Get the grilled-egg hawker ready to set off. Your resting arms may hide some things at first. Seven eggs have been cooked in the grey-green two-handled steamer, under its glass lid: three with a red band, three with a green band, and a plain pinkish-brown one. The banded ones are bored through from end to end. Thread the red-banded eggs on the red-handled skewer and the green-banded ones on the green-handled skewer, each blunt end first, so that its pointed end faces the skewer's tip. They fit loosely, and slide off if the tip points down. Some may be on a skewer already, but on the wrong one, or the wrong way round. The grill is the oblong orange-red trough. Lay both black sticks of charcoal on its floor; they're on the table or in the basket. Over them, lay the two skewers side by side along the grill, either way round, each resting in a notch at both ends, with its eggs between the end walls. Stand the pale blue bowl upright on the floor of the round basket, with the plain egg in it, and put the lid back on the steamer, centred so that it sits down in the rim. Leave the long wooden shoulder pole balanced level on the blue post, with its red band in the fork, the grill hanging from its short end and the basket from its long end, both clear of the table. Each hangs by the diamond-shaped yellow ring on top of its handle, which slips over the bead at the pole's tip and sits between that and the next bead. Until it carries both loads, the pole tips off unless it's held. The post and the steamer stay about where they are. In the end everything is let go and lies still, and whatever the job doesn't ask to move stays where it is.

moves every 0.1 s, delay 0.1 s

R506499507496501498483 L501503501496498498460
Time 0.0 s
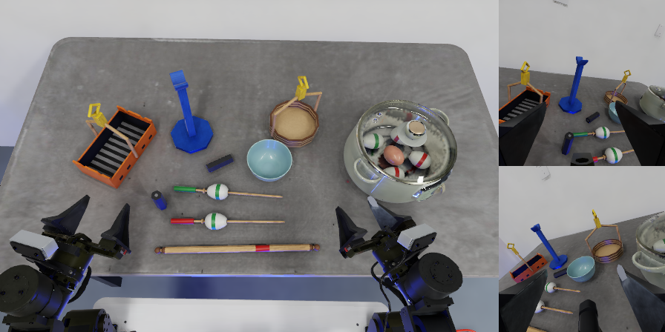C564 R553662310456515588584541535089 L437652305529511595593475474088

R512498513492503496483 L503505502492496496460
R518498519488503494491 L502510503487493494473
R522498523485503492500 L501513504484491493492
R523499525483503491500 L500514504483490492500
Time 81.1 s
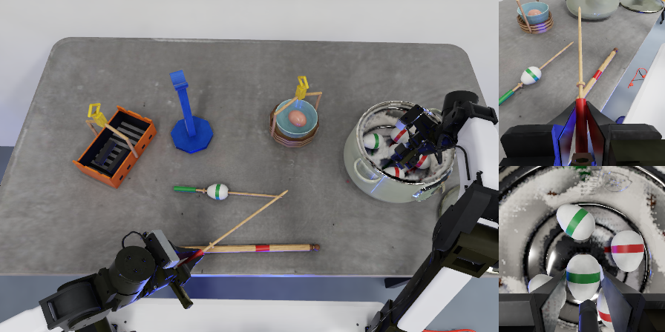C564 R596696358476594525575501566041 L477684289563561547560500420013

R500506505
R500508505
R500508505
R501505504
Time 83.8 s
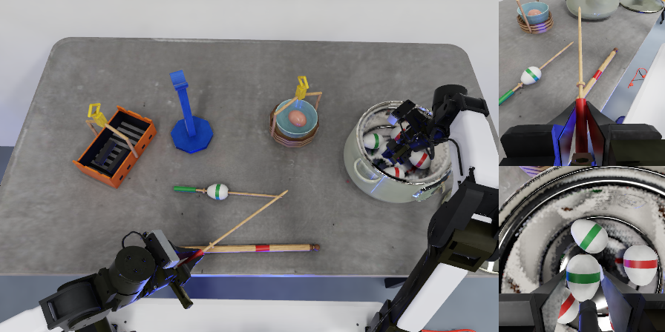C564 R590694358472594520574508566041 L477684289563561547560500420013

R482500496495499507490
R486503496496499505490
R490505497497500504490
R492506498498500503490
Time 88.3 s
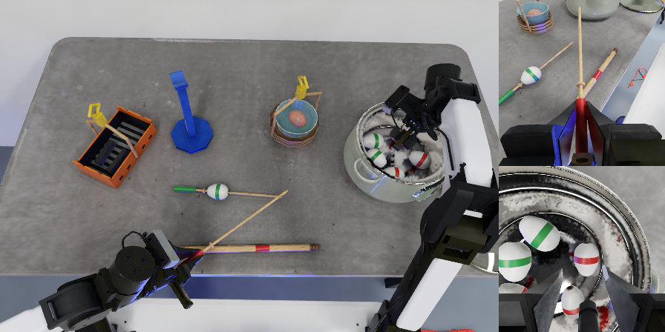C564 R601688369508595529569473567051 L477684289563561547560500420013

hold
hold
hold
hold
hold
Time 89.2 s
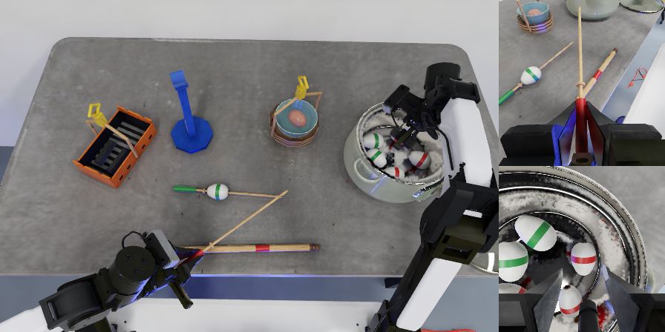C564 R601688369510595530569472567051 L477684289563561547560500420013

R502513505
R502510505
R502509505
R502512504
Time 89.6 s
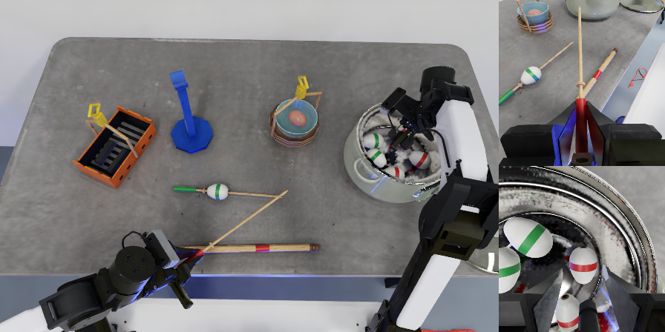C564 R602694371510595529569472567051 L477684289563561547560500420013

R502510503
R501504502
R501504502
R502506502
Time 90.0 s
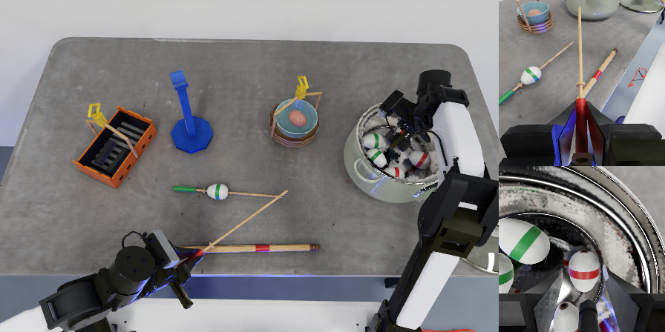C564 R602696372510595529569472567051 L477684289563561547560500420013

R502508502
R502508502
R502504502
R502501501
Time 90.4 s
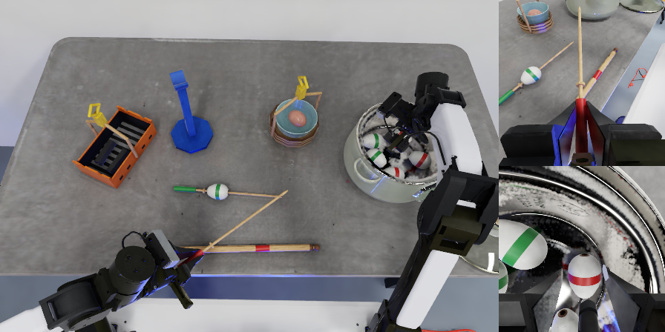C564 R602699373510595529569472567051 L477684289563561547560500420013

hold
hold
hold
hold
hold
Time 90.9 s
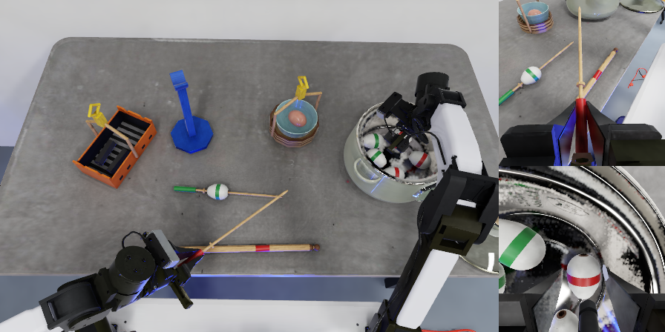C564 R603699373510595529569472567051 L477684289563561547560500420013

hold
R500500500500499500460
R499500499500499500460
R499500500500500500460
R499500500501500500460
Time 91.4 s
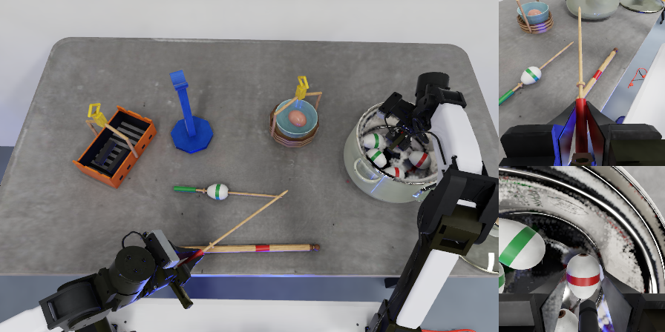C564 R603699373510595529568472567041 L477684289563561547560500420013

R499500500500500500460
R498488496
R497476491
R496456490
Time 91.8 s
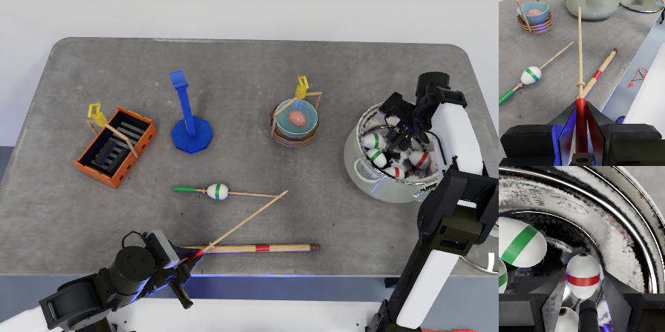C564 R603697372510595529569473568041 L477684289563561547560500420013

R496443492
R489444489499495500490
R482451485497490500490
R472469481495484500490
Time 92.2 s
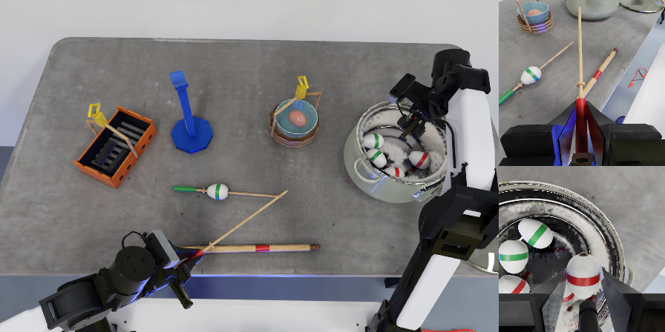C564 R600675369509595530565471571041 L477684289563561547560500420013

R467483480494481501490
R464491480494479501490
R465490480496478500490
R466492480496478500490
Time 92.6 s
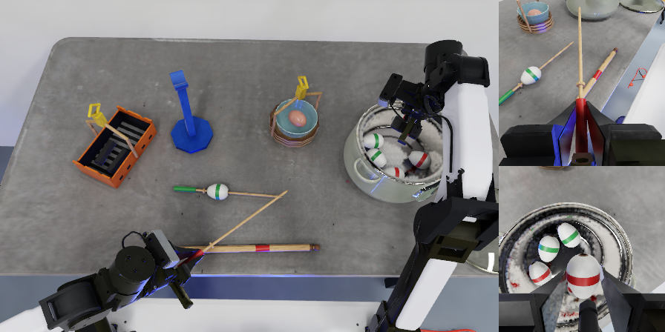C564 R588670362502597525545477586041 L477684289563561547560500420013

R466495481496478500490
R466498481495478501490
R465499480496478501490
R465500479496478501490
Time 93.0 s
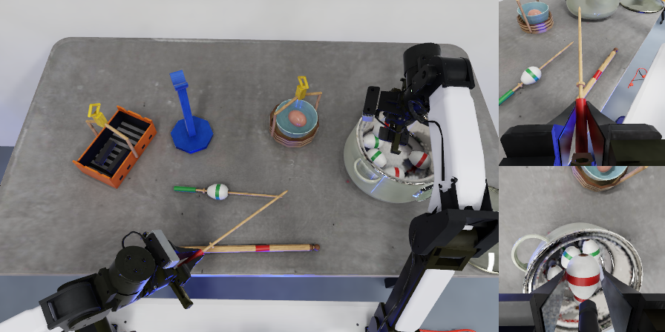C564 R577669356497598520522481596041 L477684289563561547560500420013

R466500480496478501490
R466502480495479500490
R466504480495479500490
R466506479495479500490
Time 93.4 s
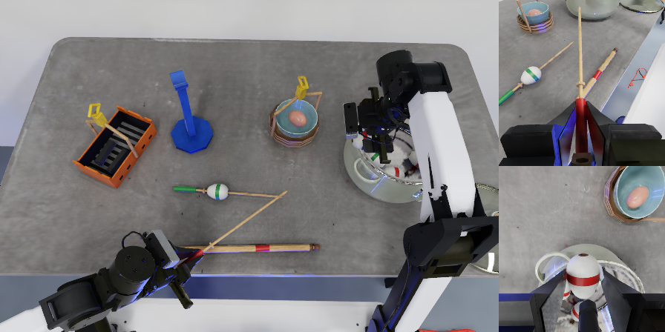C564 R564670350493599513495486599041 L477684289563561547560500420013

R467506479495479501490
R467508479495478501490
R467510479495478501490
R479506485497486501490
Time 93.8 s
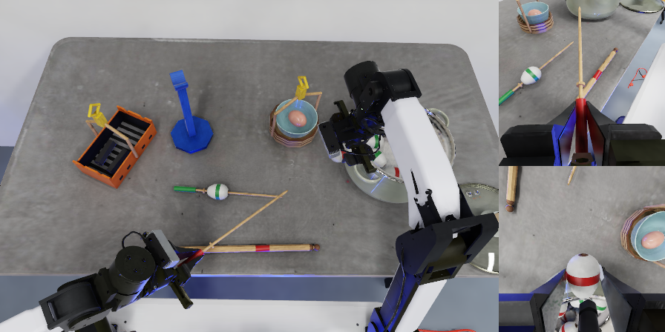C564 R552674343491600505468493594041 L477684289563561547560500420013

R479507486498487501490
R475509484497484501490
R479507487497487501490
R482505487498492501490
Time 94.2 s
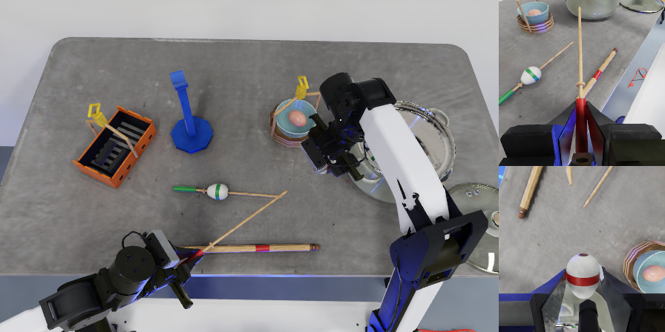C564 R542677338491600499449496586041 L477684289563561547560500420013

R482505486498494500490
R480504485498494500490
R485502487499496500490
R489501489499497501490
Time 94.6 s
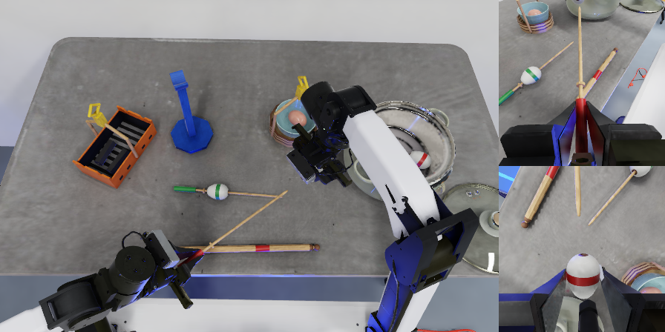C564 R536680334491600497443498582041 L477684289563561547560500420013

R493499493
R494499493
R493499492
R492499492
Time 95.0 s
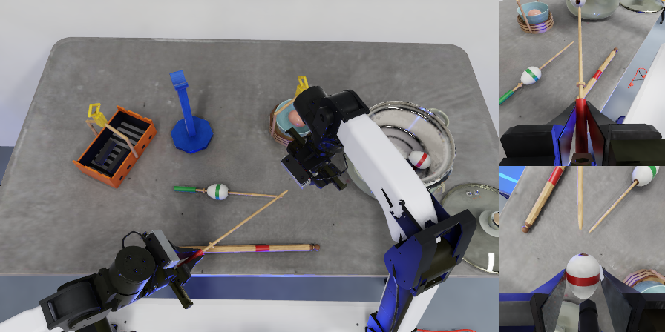C564 R533680332491600496440498580041 L477684289563561547560500420013

R493499492
R493499492
R493498492
R496498494
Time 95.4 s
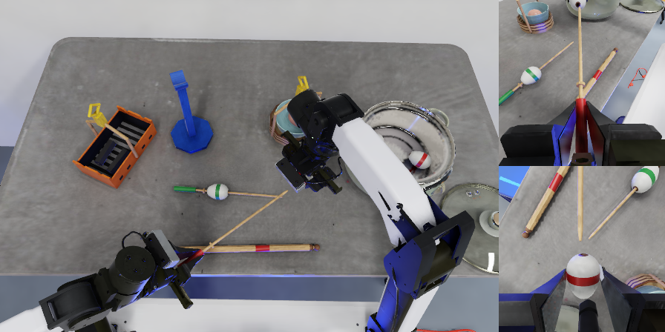C564 R531680330491600496440497580041 L477684289563561547560500420013

R498498495
R499499496
R499499496
R499498497
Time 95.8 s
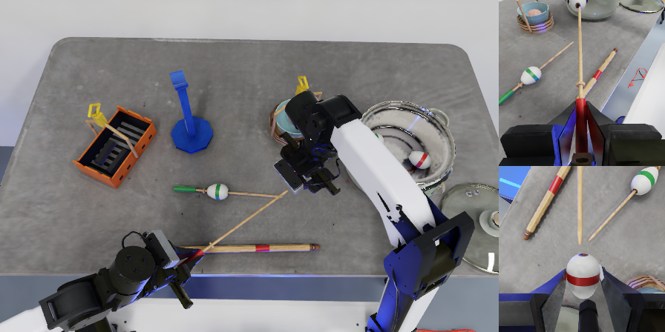C564 R530680330491600496441498580041 L477684289563561547560500420013

R499498497
R499498496
R499498496
R500498496
R499498496
R499498496
R499498497
R499498497
R499498495
R498498493
R498498494
R499498495
R499499496
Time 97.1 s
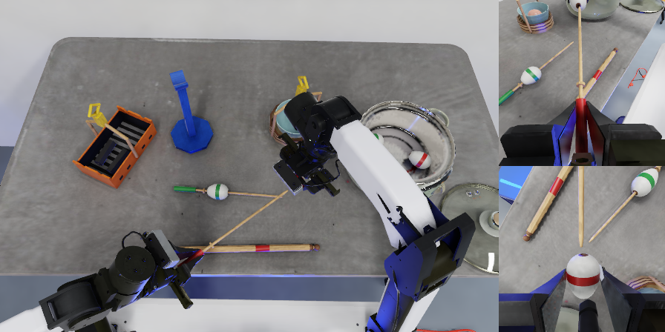C564 R530680329491600496441497580041 L477684289563561547560500420013

R499498496
R499498496
R499498496
R499498496
R499498497
R499498497
R500499497
R500499497
R500499497
R500499497
R499498495
R498498494
R498498495
R499499496
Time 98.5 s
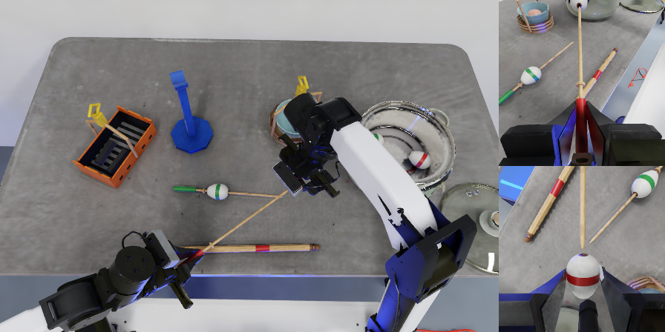C564 R530680328491600497441497580041 L477684289563561547560500420013

R500499497
R500499497
R500499497
R500499497
R500499497
R500499498
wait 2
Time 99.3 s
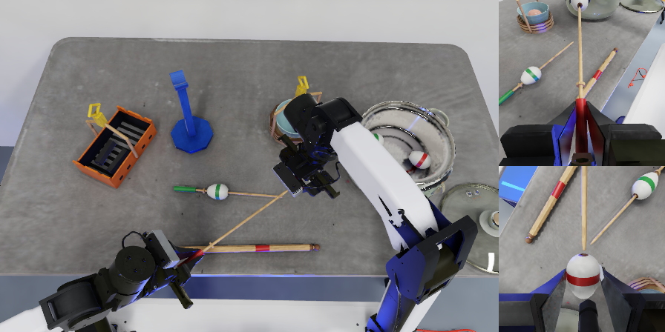C564 R530680328490599496441498581041 L477684289563561547560500420013

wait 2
R499500500501500499505
R497501500
R497501500
R498501500
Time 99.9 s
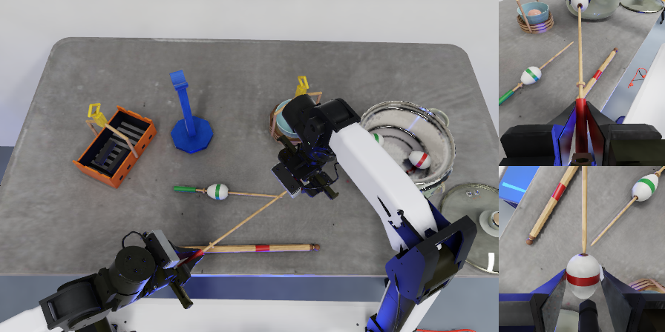C564 R528680327490599496441498581041 L477684289563561547560500420013

R499501500
R498501499
R497501499
R497501498
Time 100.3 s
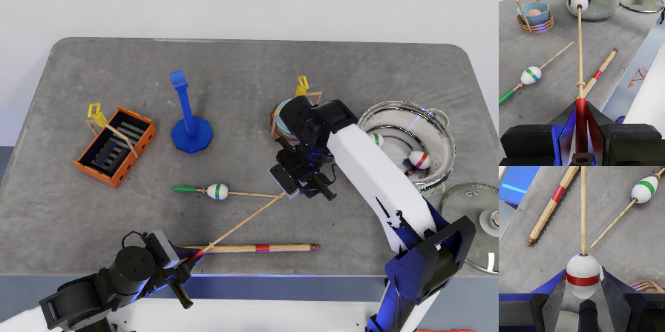C564 R527680326491599496441498581041 L477684289563561547560500420013

R496501497
R495501497
R493501496
R493501496
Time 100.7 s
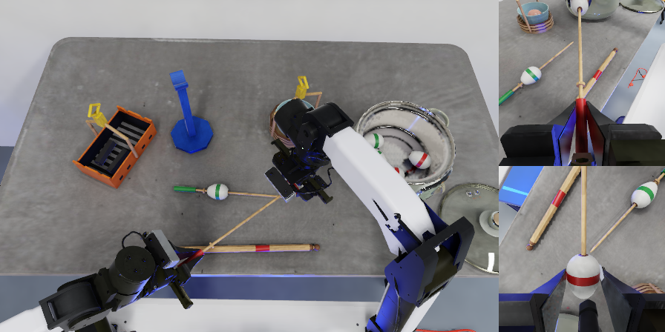C564 R526680325491599496441498581041 L477684289563561547560500420013

R491501494
R489501493
R487501492
R487502491
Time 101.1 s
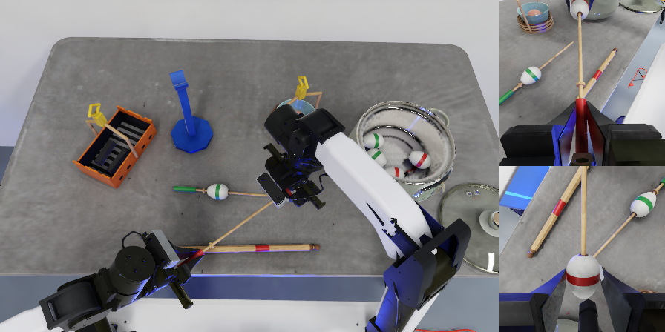C564 R521680321491599496440498580041 L477684289563561547560500420013

R487502491
R487501492
R486501492
R486502491
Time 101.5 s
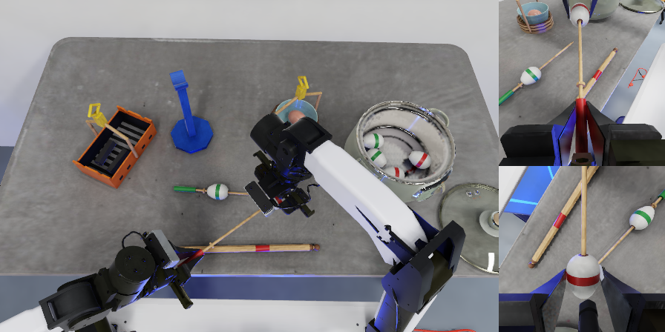C564 R515681317491600496441498580041 L477684289563561547560500420013

R486502491
R487502492
R491502495
R492502497
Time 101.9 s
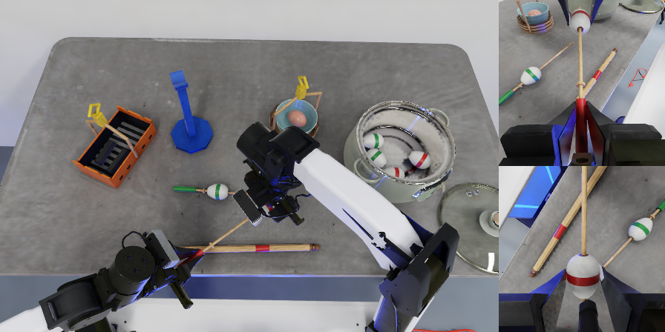C564 R511681314491600496441498580041 L477684289563561547560500420013

R493502497
R492501497
R492501497
R494501498
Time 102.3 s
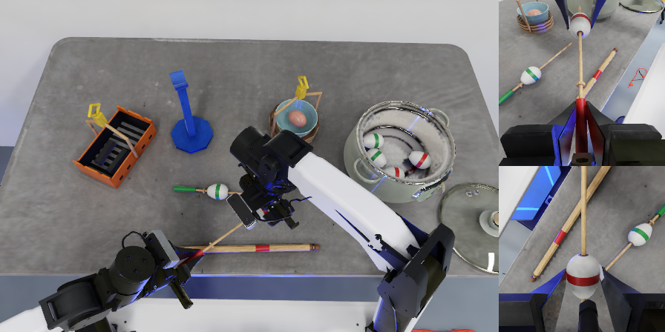C564 R509681312491600496441498581041 L477684289563561547560500420013

R495501499
R495501499
R496501499
R498501501
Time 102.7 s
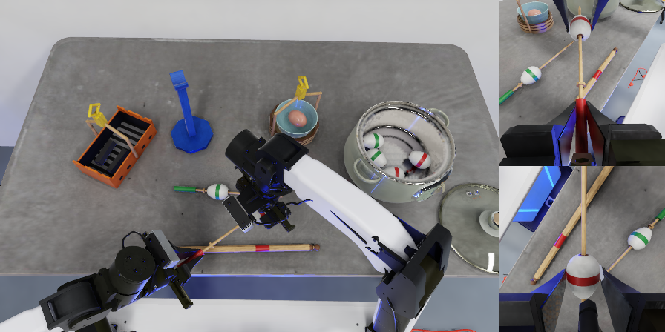C564 R507681311491600496441498581041 L477684289563561547560500420013

R499501502
R499501502
R499501501
R499501501
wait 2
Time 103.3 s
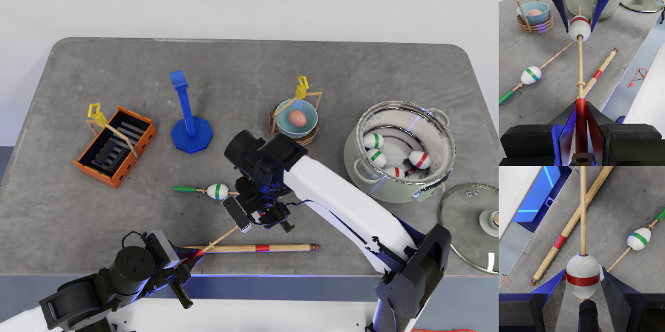C564 R507681311491600496441498581041 L477684289563561547560500420013

R499501501500500500517
R500500501500500500517
R500500501500500500511
hold
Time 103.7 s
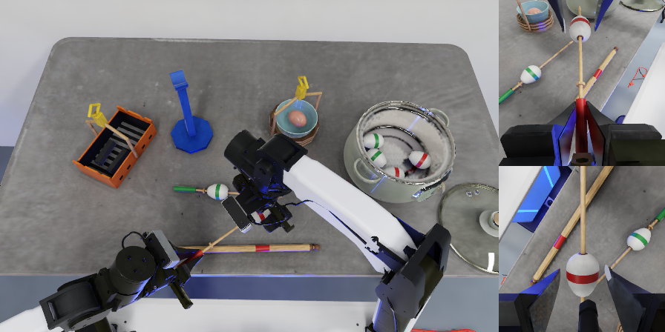C564 R507682311491600496441497581056 L477684289563562547560500420013

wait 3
R502489501
R503477501
R518471506501505498500
R532472510501510496500
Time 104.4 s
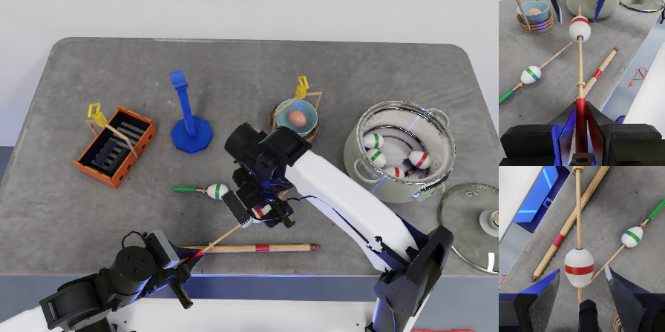C564 R507676312490599498442496581057 L477684289563562547560500420013

R540480513501513495500
R539488513502513496500
R536493513502512496500
R536495513502512496500
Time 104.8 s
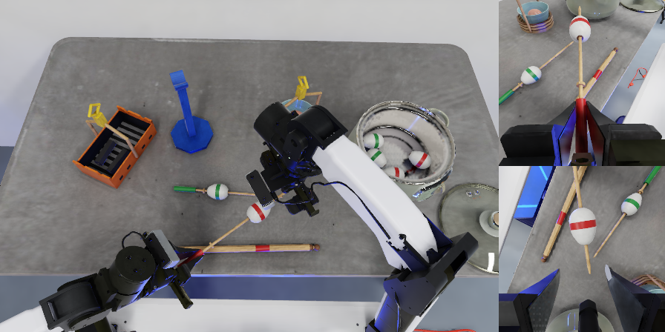C564 R523668318494600501457496590057 L477684289563562547560500420013

R536496513502513496500
R535496513502513496500
R535496513502512496500
R537497514502512496500
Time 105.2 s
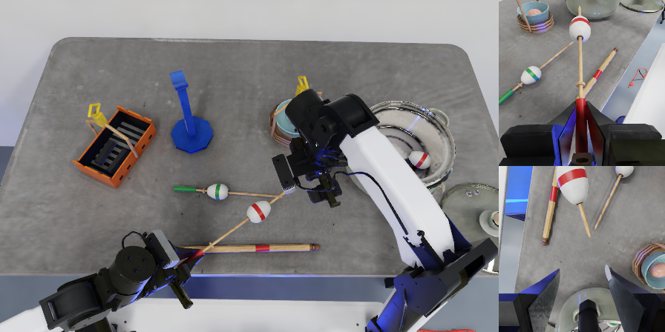C564 R534667323498600504471496595057 L477684289563562547560500420013

R536498513502512496500
R536499513502513495500
R536500513502513495500
R536501513502513495500
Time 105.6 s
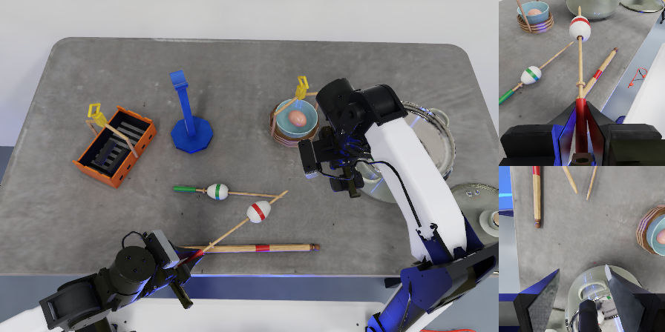C564 R550666330505600506489494599057 L477684289563562547560500420013

R535501514502512496500
R535501516502512496500
R534502515502512496500
R534503515502513496500
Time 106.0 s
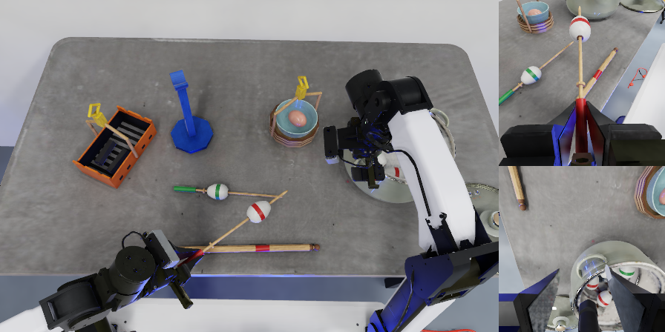C564 R562667335510599507503493600057 L477684289563562547560500420013

R535503515502513495500
R535503515502512495500
R535504515502512495500
R535505515502513496500
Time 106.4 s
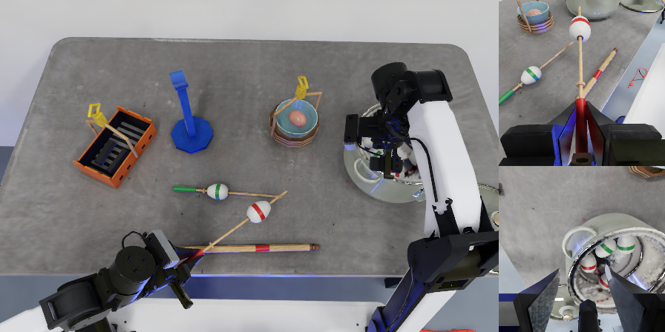C564 R577669341517598506521490597057 L477684289563562547560500420013

R534506515502513496500
R534507514502512495500
R535508515502512495500
R534508515502512495500
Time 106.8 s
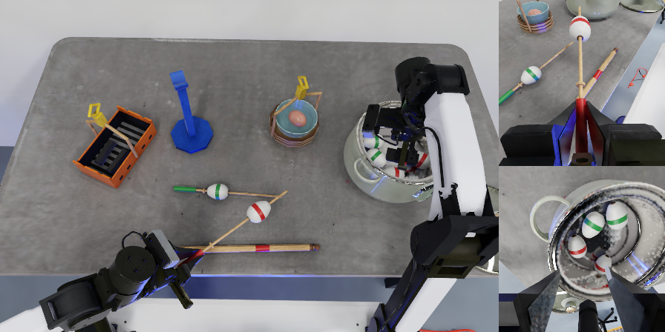C564 R588671346522597505534488593057 L477684289563562547560500420013

R534509514501513495500
R534511514501513495500
R534511513501512496500
R520506508501507497500
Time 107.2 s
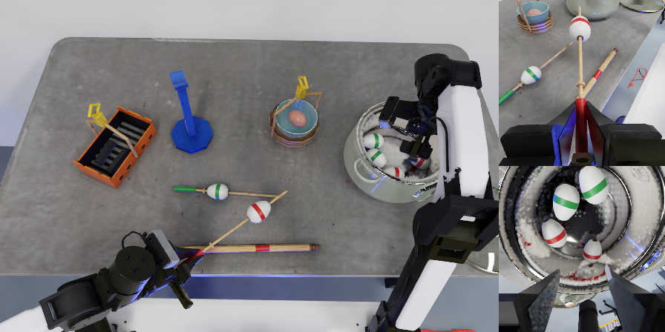C564 R601675351527596502548484586057 L477684289563562547560500420013

R513511505501505497500
R510516505501504498500
R512518506501504498500
R511515505501504498500
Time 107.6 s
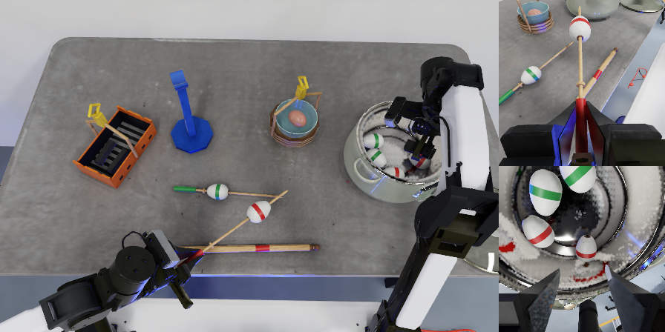C564 R607681353529596500554483582057 L477684289563562547560500420013

R508512504500503498500
R506508503
R504507502
R502508501
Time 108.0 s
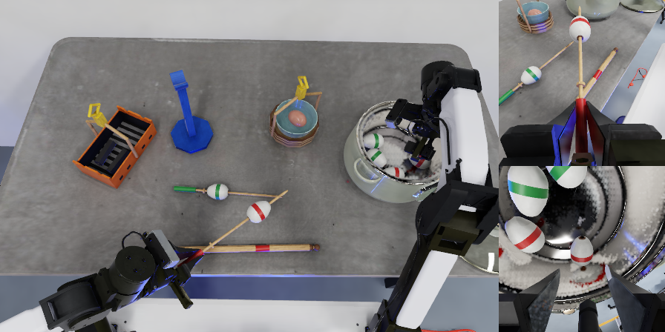C564 R609684355530595500556482581057 L477684289563562547560500420013

R501509501
R502508501
R502508501
R502505501
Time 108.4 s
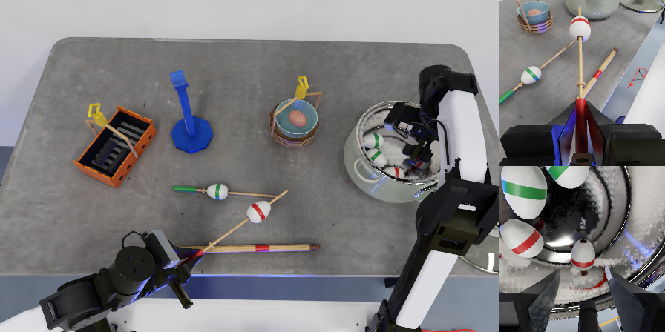C564 R609687355530595499556483581057 L477684289563562547560500420013

R502501501
hold
hold
hold
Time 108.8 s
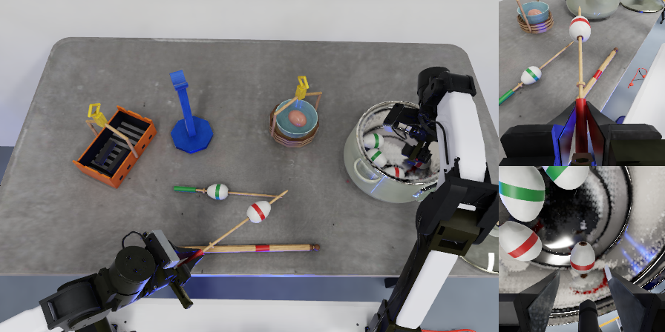C564 R609688355530595499556483581057 L477684289563562547560500420013

hold
hold
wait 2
R503508499500500500494
R506515499500500500494
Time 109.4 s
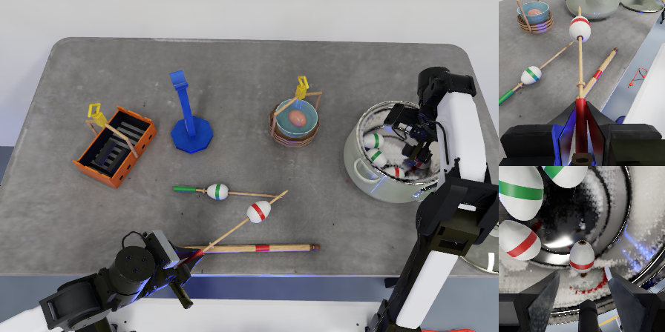C564 R610689354531595499556482581055 L477684289563562547560500420013

R505513500
R504511501
R503511501
R504510501
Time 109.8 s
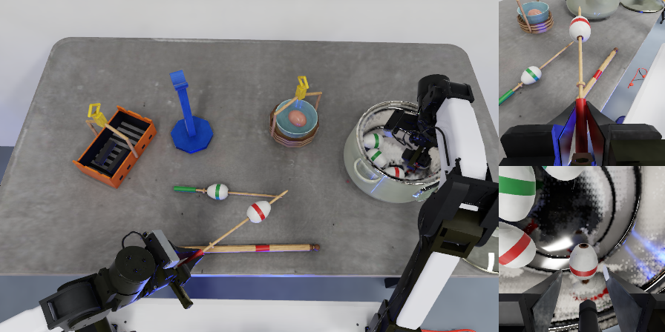C564 R612694354531595499557482580052 L477684289563562547560500420013

R503508501
R502506501
R501506501
R502507501
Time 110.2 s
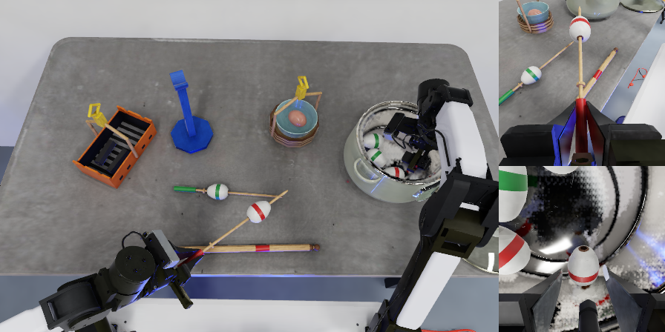C564 R613697354531595500557482580052 L477684289563562547560500420013

R502508501
R503508501
R501506500
R500504500
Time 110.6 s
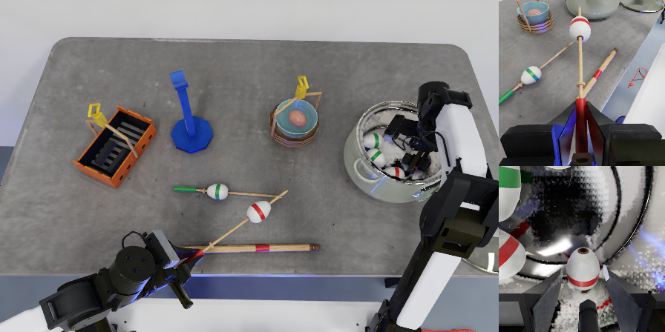C564 R614699354531595500557481580052 L477684289563562547560500420013

R500503501
R500502501
R500502500
hold
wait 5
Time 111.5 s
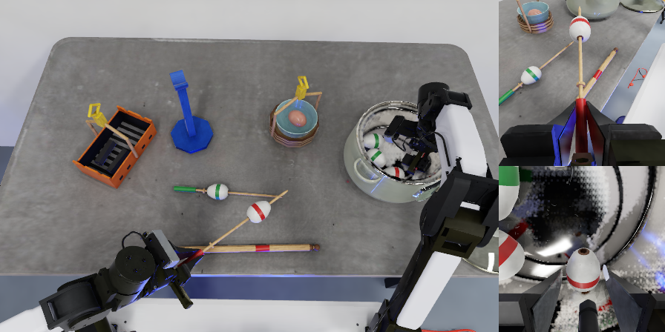C564 R614699354531595500557482580052 L477684289563562547560500420013

R499501500500500500460
R499501500500500500460
R500501501500500500460
R500501501500500500460
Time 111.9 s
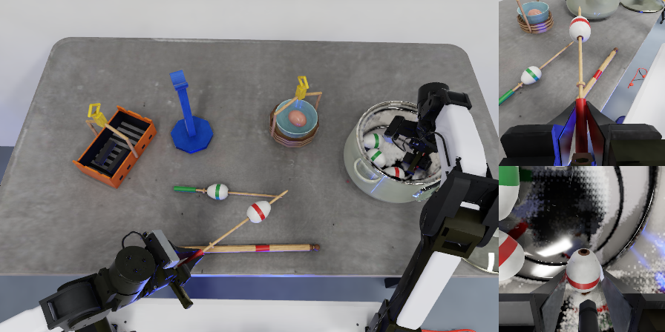C564 R614699354531595500557482580041 L477684289563562547560500420013

R499501500500500500460
R496489500
R492477500
R489459500501500500490
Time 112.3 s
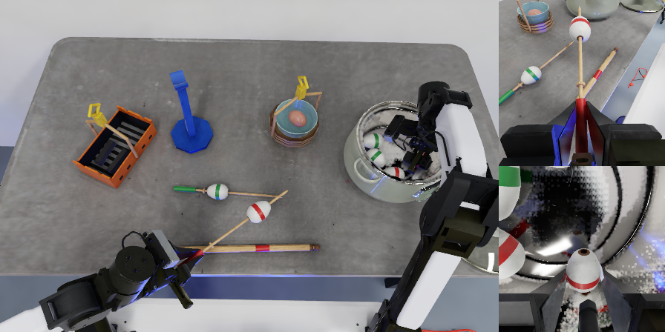C564 R613696355531595500556482581041 L477684289563562547560500420013

R489448499502500499490
R488446493504505500490
R485449487505508502490
R480466482505514505490
